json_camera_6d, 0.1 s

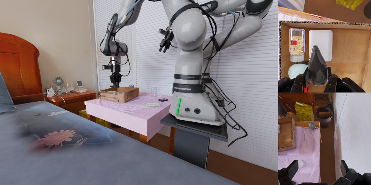R 210 -375 1065, -38 81 45, 59 -17 79, 89. L -187 -51 941, -1 98 18, 38 -17 91, 41. Camera 234, 0 -98 -19
{"right": {"position": [0.210, -0.375, 1.065], "rotation": [-0.712, -0.568, 0.412, 0.591, -0.167, 0.789], "gripper": 0.089}, "left": {"position": [-0.187, -0.051, 0.941], "rotation": [-0.926, -0.074, 0.371, 0.378, -0.166, 0.911], "gripper": 0.041}}

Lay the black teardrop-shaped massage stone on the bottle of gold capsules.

{"right": {"position": [0.210, -0.375, 1.065], "rotation": [-0.712, -0.568, 0.412, 0.591, -0.167, 0.789], "gripper": 0.089}, "left": {"position": [-0.209, -0.042, 0.927], "rotation": [-0.857, -0.094, 0.507, 0.515, -0.163, 0.841], "gripper": 0.000}}
